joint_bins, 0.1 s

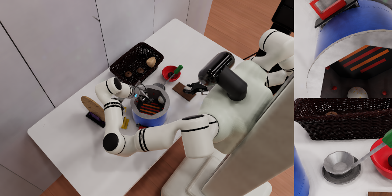R joints -29 100 33 111 -48 -29 -108, 260 -168 69, 75 19 -63, 14 -98 -13, 40. L joints -43 -82 -68 -81 87 -76 246, 331 75 195, -5 -57 -82, 99 -16 6, 45. Camera -96 540 1202, 36 -39 -85, -74 -68 0

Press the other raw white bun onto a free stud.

148 118 132 138 163 119 135 0 148 133 115 120 117 133 132 185
